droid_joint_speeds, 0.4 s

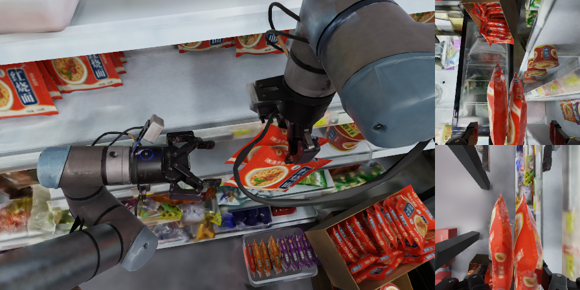R joints 101 -106 101 -86 -90 90, 345 -103 100, 1 0 -100, 98 21 1, 62. L joints 55 -95 148 -214 -131 14, 323 34 59, 21 -95 -24, 98 21 -1, 87. Camera 73 1 511, 54 7 -84, 6 -100 -4

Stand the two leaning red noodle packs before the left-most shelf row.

[0.00, 0.00, 0.00, 0.00, 0.00, 0.00, 0.74, -0.43, 0.00, -0.14, 0.29, 0.44, -0.05, 0.00]
